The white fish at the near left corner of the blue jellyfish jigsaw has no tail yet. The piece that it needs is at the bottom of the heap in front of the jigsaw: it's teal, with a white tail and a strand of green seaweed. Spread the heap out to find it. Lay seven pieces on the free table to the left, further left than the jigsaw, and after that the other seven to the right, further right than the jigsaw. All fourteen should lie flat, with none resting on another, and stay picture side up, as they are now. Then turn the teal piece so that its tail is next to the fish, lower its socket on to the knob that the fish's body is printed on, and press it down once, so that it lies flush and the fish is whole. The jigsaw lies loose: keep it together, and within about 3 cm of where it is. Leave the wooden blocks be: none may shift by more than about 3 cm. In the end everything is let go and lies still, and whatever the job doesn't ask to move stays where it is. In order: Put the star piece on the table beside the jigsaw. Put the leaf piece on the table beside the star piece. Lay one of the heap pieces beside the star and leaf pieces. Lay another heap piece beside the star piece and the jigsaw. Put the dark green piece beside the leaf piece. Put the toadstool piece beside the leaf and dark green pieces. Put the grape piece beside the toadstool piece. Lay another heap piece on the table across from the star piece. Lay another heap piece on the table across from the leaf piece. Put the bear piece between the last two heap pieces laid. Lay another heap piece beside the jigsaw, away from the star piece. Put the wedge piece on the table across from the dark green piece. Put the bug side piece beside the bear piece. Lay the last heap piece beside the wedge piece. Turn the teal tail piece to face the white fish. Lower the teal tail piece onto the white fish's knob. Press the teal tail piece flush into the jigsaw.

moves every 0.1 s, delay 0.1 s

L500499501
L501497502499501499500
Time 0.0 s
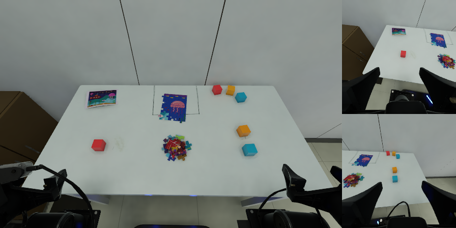C553 R588591275514552585599486492100 L419598274490569572599501513100

L503495505498502499500
L505491508496503498500
L507487512495504498500
L509484516494505497500
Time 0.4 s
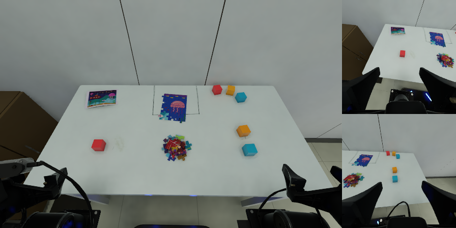C553 R588591275514552585599486492100 L420596276492572569599501510100

L512483520493506496500
L516482525492507496500
L519482530491507496500
L522483534490508496500
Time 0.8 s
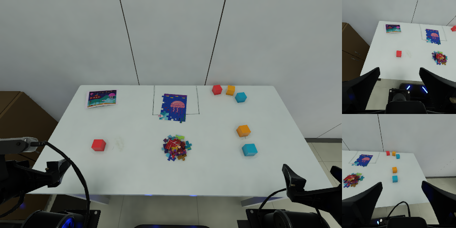C553 R588591275514552585599486492100 L424591282499579561600499504100

L528485539490509496500
L533489543489510497500
L538493545489509497500
L541498547489508499500
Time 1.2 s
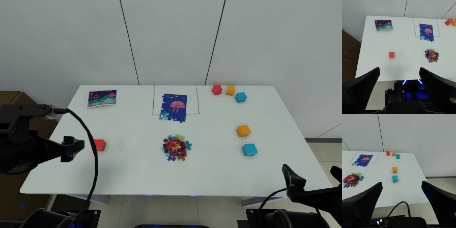C553 R588591275514552585599486492100 L434588295508587548600495493100

L546504547488508499500
L552510547488508500500
L556517544488508501500
L561524541489508501500
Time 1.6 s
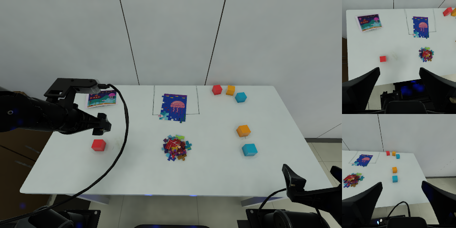C553 R588591275514552585599486492100 L450592310510594532599495484100

L563530535489508502500
L565535530489507502500
L565540524489507503500
L564544518490507503500
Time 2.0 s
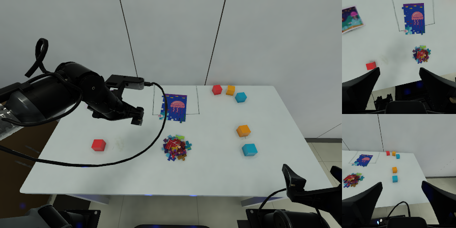C553 R588591275514552585599486492100 L470604320507598518597497475100

L562547512491506503500
L559548506491506503500
L555547501492505503500
L549545497493504502500
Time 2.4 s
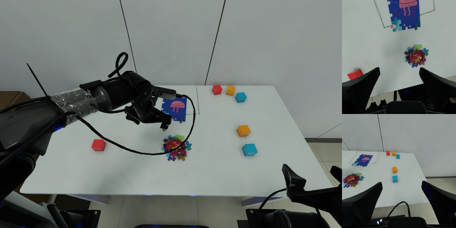C553 R588591275514552585599486492100 L489620323502600506595500468100

L543542494494504502500
L536536493495503502500
L530530493496502501500
L524523494497501501500
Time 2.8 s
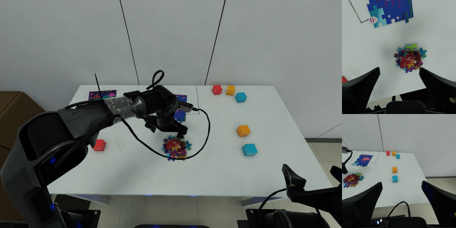C553 R588591275514552585599486492100 L500634321498600499593502463100

L517514496
L511506497
L507501498
L505500499
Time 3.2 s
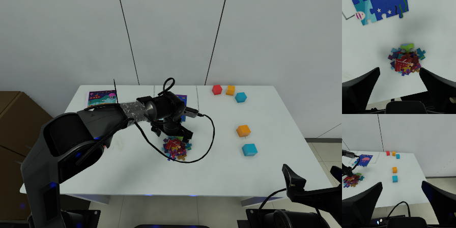C553 R588591275514552585599486492100 L503638319496600498593503463100

L505500500
L505500500
L505500499
L504500499
L503500499
hold
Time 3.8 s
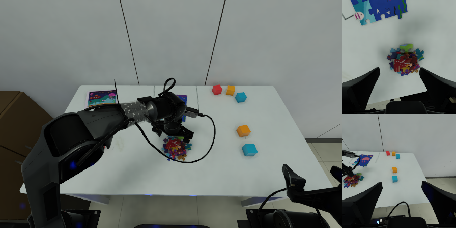C553 R588591275514552585599486492100 L504638319497600498593502463100

hold
hold
hold
L501508498500501499462
L501514496499500499462
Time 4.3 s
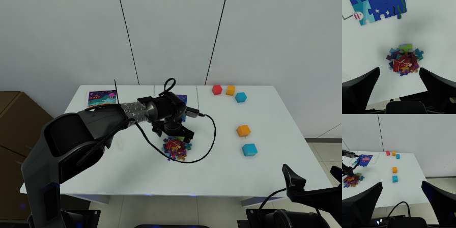C553 R588591275514552585599486492100 L504638319498600498593501463085

L501518494499500499477
L499519492
L498517492498501500500
L498514494
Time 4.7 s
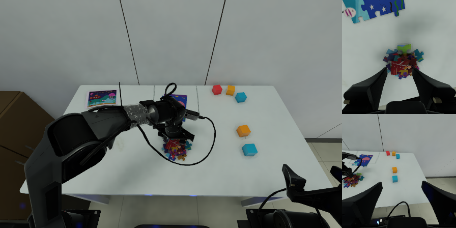C553 R588591275514552585599486492100 L505643318500600498593499463063

L498513495
L497512497
L496512497
L496511497
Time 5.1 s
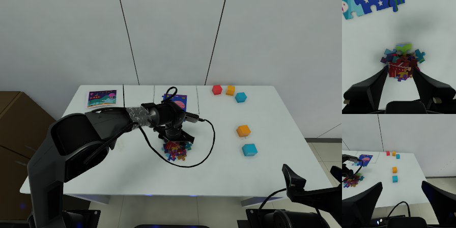C553 R588591275514552585599486492100 L506646318501600497593498464063

L496508497
L496506497
L496504497
L496503497
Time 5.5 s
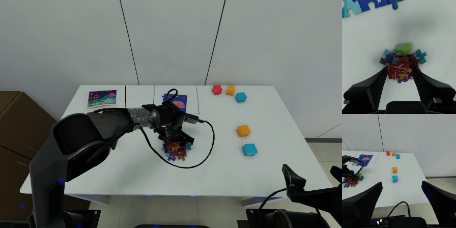C553 R588591275514552585599486492100 L506647318501600497593498464063

L496503497
L496503497
L497503498
L498502499
hold
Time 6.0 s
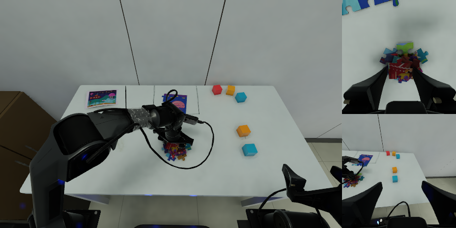C553 R588591275514552585599486492100 L505648317500600497593499463063

hold
hold
hold
L499500500500499500485
L499500500500499500485
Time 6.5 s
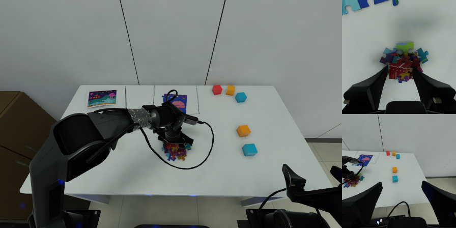C553 R588591275514552585599486492100 L505648317500600497593499463055

L499500500500499500492
hold
hold
hold
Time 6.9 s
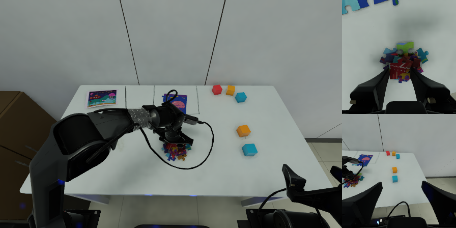C553 R588591275514552585599486492100 L505648317500600497593499463050

L500500500500500500507
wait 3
L498497501
L497494501
L483491506500501500500
L470488511500503500500
L465487515500504500500
L463488518501504499500
L463491517501504499500
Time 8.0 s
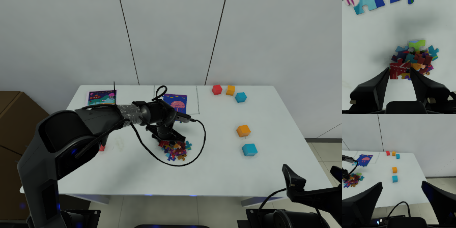C553 R588591275514552585599486492100 L494646320499600495592499461050

L464493516501504499500
L464495517502504498500
L463496518502504498500
L464496518502503498500
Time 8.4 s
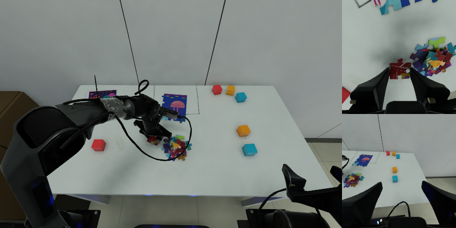C553 R588591275514552584599486492100 L481645325499600495591499458050

L463497519502503498500
L463498519502504499500
L464499518502504499500
L464500518502504499500
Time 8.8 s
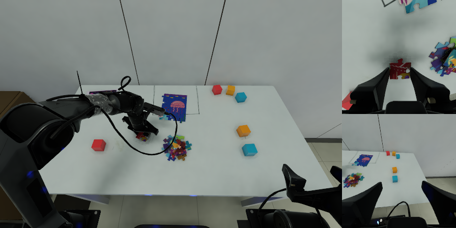C553 R588591275514552585599486492100 L468647330499600494589498455050

L464501518502504499500
L466501517502504498500
L477500513502503499500
L481501511502503499500
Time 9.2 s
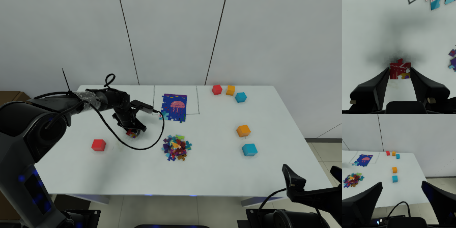C553 R588591275514552585599486492100 L456648335501600495588497453050

L483502509501503499500
L484503509501504499500
L485503508501503500500
L488503507
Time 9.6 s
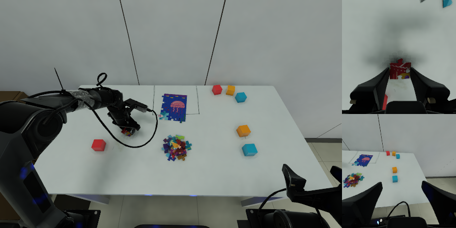C553 R588591275514552584599486492100 L451649337501600496587497450050

L491502506
L492502506501502500500
L492502506
L491502506500503500500
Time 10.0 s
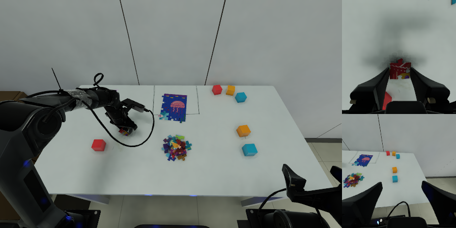C553 R588591275514552584599486492100 L449649338501600496586497449050

L492501506
L495500506
L499498505
L501497505
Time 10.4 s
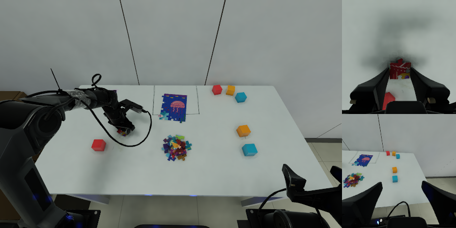C553 R588591275514552584599487492100 L447651338501600495585497448050

L501497505
L501497505
L501497505
L500498503
hold
